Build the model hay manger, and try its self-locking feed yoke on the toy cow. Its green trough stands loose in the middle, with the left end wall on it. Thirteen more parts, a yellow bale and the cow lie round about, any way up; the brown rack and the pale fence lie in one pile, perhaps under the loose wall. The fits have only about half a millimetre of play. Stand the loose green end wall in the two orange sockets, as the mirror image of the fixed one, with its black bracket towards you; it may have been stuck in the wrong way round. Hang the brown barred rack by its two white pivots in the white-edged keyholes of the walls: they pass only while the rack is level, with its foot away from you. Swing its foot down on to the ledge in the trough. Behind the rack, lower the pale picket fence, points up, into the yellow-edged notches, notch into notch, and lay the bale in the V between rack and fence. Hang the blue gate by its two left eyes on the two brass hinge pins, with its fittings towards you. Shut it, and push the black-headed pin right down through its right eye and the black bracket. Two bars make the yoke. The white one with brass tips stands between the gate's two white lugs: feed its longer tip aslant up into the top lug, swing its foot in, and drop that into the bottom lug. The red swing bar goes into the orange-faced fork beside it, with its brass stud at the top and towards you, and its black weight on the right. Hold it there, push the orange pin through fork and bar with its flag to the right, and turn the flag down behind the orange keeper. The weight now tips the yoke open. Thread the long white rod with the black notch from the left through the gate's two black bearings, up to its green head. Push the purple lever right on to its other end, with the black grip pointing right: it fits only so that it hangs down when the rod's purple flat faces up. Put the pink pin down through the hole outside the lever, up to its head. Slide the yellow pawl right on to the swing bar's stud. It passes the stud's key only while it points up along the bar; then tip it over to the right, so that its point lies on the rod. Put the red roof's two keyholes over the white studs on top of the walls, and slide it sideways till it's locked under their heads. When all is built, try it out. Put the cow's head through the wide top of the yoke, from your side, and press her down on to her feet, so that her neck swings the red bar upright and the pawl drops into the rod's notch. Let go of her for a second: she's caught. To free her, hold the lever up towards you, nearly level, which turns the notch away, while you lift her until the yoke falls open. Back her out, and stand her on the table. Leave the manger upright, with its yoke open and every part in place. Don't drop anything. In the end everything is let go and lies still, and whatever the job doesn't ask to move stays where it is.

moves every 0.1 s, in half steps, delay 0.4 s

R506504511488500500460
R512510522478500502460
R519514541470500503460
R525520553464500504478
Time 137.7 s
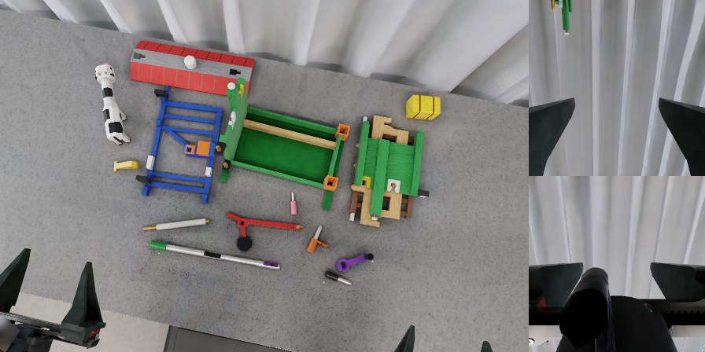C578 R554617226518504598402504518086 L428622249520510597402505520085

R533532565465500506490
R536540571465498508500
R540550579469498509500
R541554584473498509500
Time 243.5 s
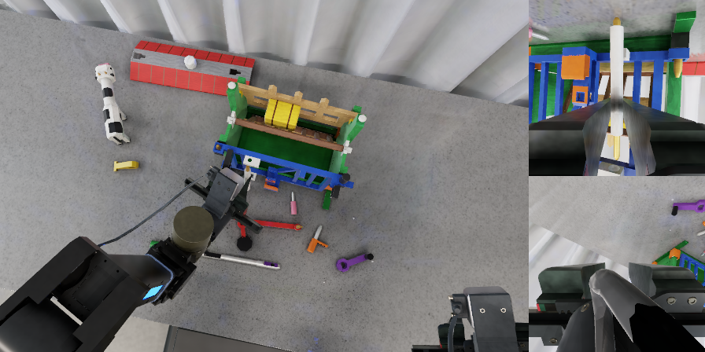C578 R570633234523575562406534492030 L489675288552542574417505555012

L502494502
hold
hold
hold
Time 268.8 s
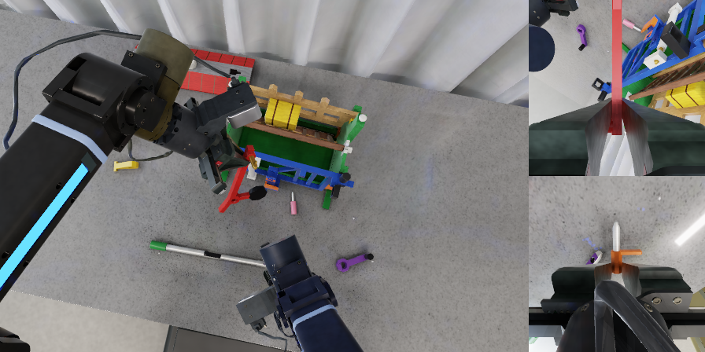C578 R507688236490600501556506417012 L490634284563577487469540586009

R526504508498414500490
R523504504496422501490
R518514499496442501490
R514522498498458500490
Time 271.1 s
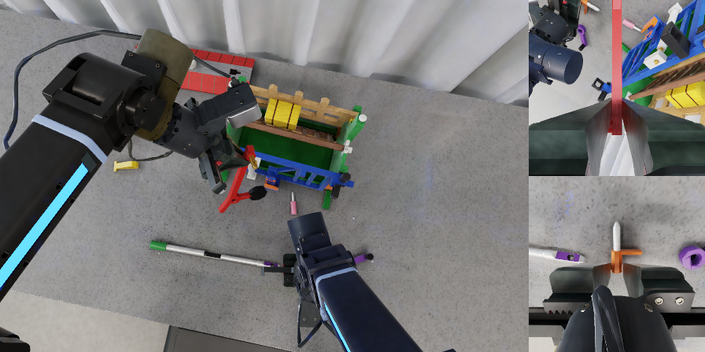C578 R516693240493599492600506498027 L490634284563577487469540586009

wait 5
R500492502508500499500
R500484502518500499500
R498486511536500498500
R492496515548502498500
R494492515555504501500
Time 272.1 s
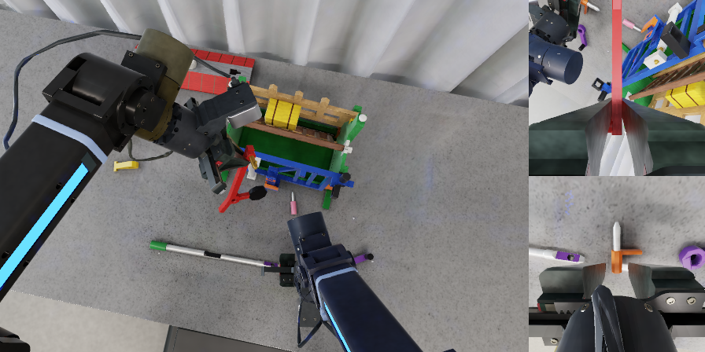C578 R516693240494600492600506498029 L490634284563577487469540586009

R495480519559506502500
R495470519554508505500
R497466517546508506500
R495474517529506505500
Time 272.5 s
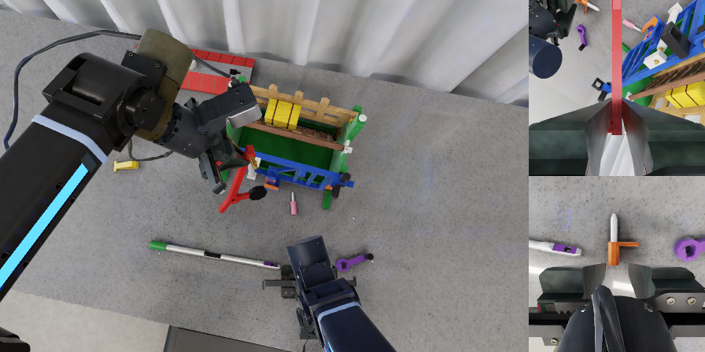C578 R517693238496599516600504500029 L490634284563577487469540586009

R493482517515502504500
R494488515509502503500
R495492509505502503500
R497494507
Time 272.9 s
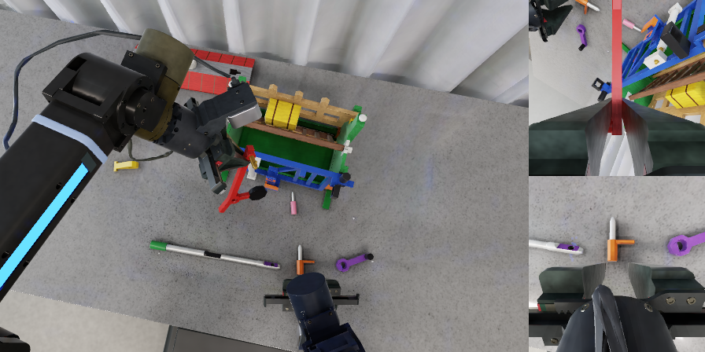C578 R517689238496592539600506498029 L490634284563577487469540586009

R497494505
R497496505
R497496505
hold
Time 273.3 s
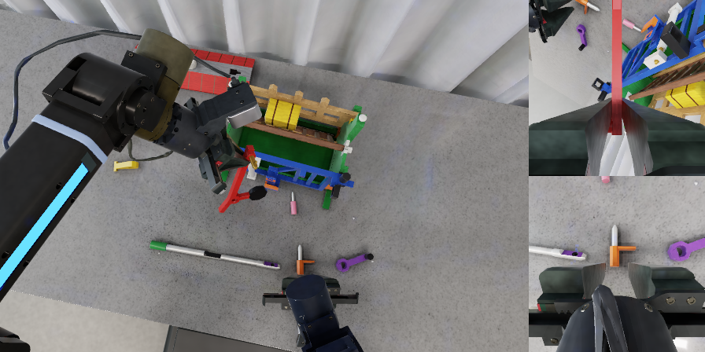C578 R517688239495591541600506498029 L490634284563577487469540586009

hold
hold
hold
hold
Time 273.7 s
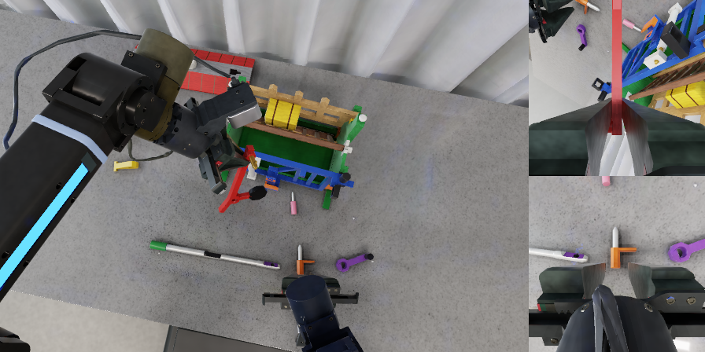C578 R516688239495590543600507497029 L490634284563577487469540586009

R500510500500498500500
R500520500502496500500
R500526502
R499524504
R497518507
R496512503
R498506500
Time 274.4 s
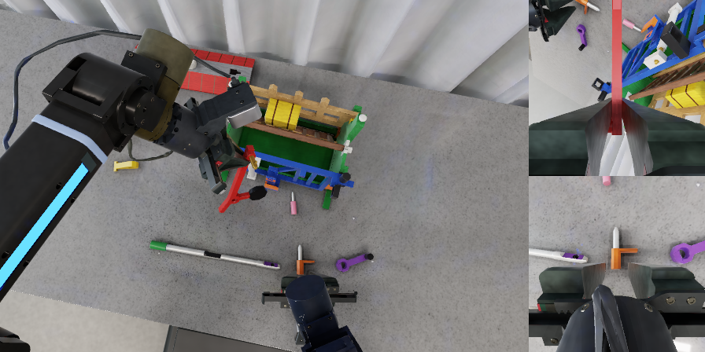C578 R516691240494590543600507498029 L490634284563577487469540586009

R500504498
R502504498
R502504498
R500504498
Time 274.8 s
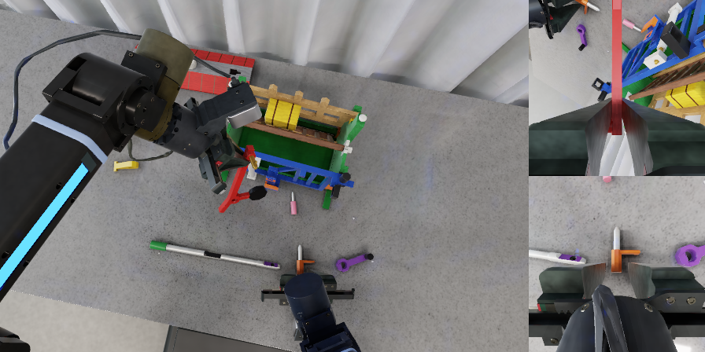C578 R516693241494590544600507498029 L490634284563577487469540586009

hold
hold
hold
R500500500498500500471
R500500500498500500471
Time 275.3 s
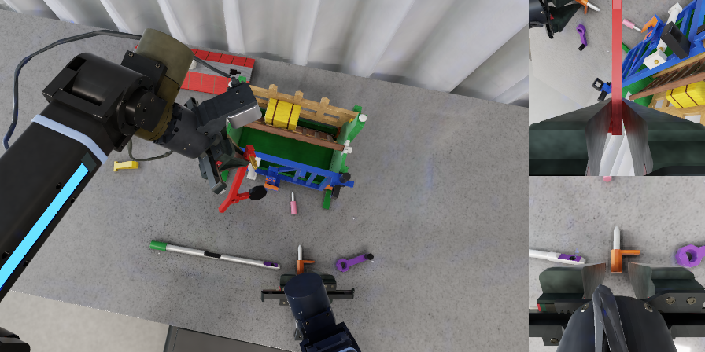C578 R516693241494590544600507499029 L490634284563577487469540586009

R500500498498500500485
R500500498500500500488
R500500498500500500488
R502500498500500500488
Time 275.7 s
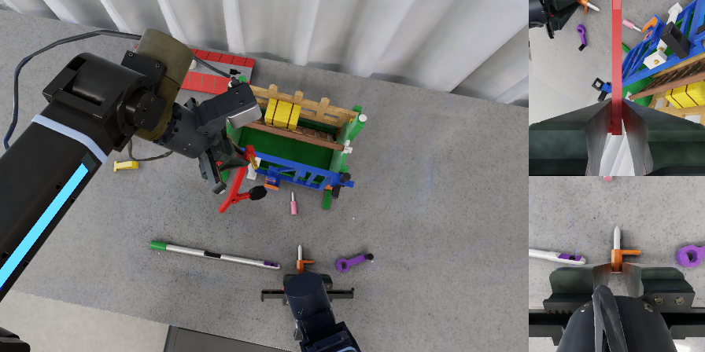C578 R516693241494590543600507499013 L490634284563577487469540586009

R502484498 L509502494509512494491
R500470498502498502490 L519504491518526487491
R498460502509494505490 L530506483531542479491
R498460500515492508490 L535504480538550473491
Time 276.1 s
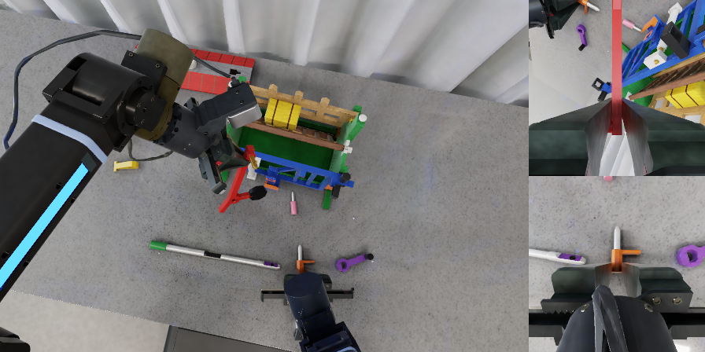C578 R516693241494590544600507499013 L490634284563577487469540586009

R501474504513496504490 L537502480540550473491
R498486511509498503490 L535498480540548473491
R498492511 L531500489536540476491
R499494508 L528500499531534477491
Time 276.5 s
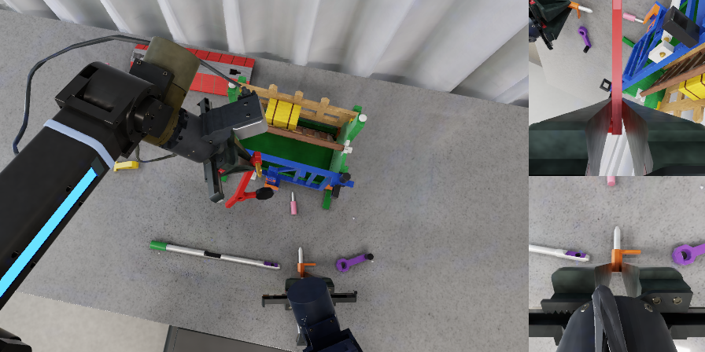C578 R516687239491589546600509502013 L494637282568572484492529595009

R499494508 L523504516520522485491
R500494510 L519510527511514490491
R499496506 L513510530505506495491
R499498504 L509508527
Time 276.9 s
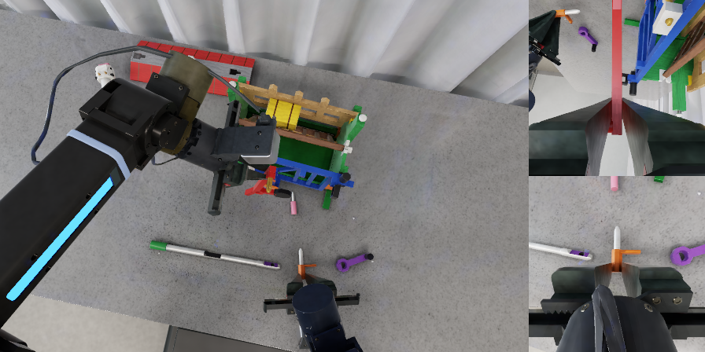C578 R516686239489588547599510504013 L500637280574565481519506598009

L501504516
L499502504
hold
hold
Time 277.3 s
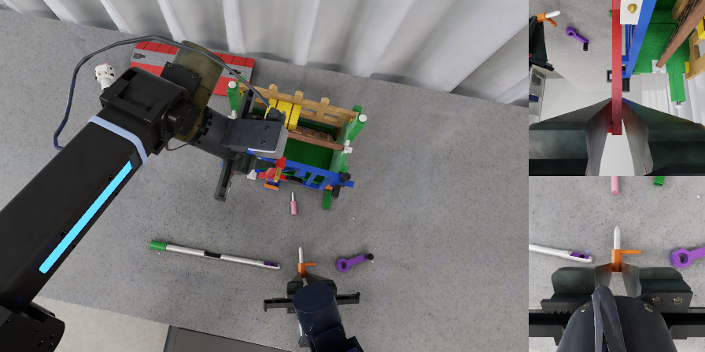C578 R516686240489587549599510504012 L504639286575564481525500597009

hold
hold
hold
hold
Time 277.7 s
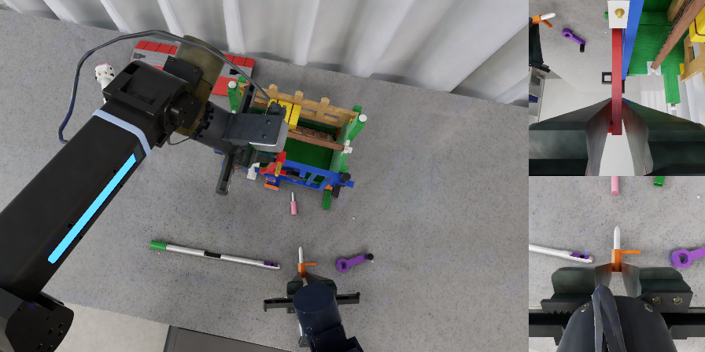C578 R516686240489587548599510504012 L504639287575563481525500597009

hold
hold
hold
L501500504
L501502508500502502491
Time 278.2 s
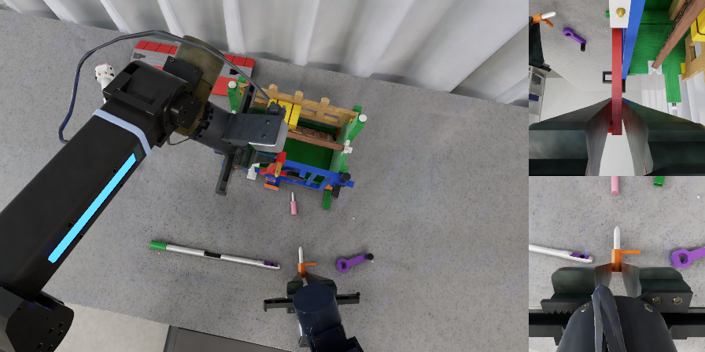C578 R516686240489587548599510504012 L503639287575563480525500597009

L499508506
L496514501
L498518500
L498520500
L500522500
L500522500
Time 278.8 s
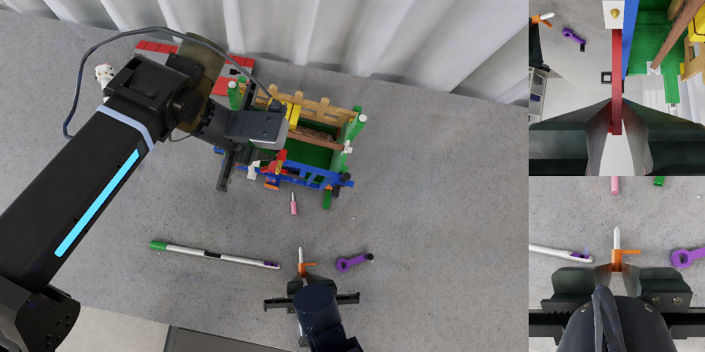C578 R516686240489587548599510504012 L504640288575563480526500597009

L500522500
L500522502
L500522502
L500524500
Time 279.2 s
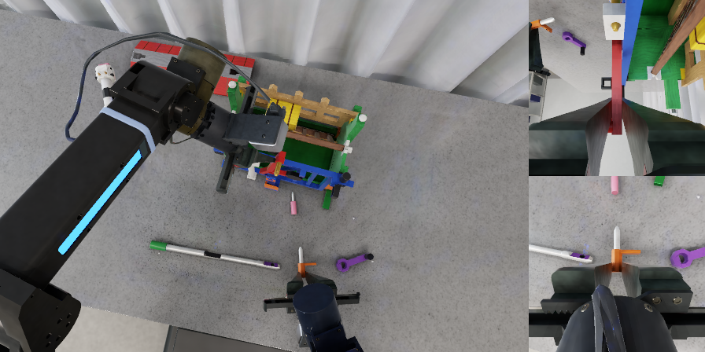C578 R516686240489587548599510504012 L504643288575563480526500597009

L498522500
L500522500
L500522500
L500522500
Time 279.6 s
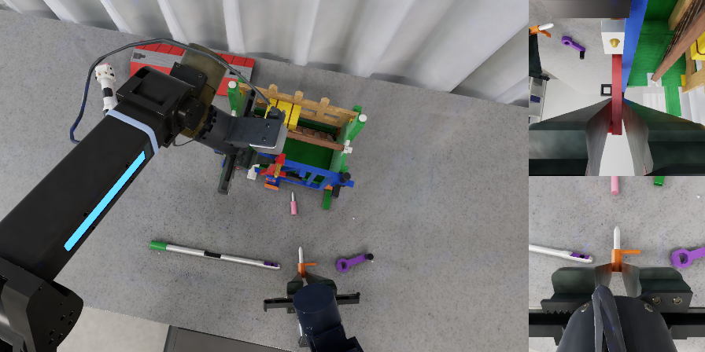C578 R516686240489587548599510504012 L504647288575563480526500597009

L498516500
L500516500
L500518500
L500516500
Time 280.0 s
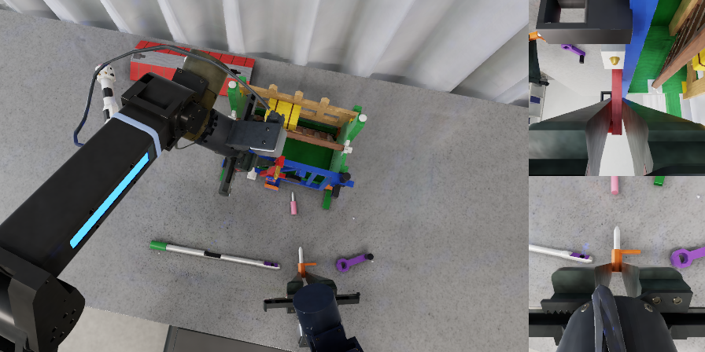C578 R516686240489587548599510504012 L504650288575563480526500597009

L500510500
L500504500
L498504500
L500504500
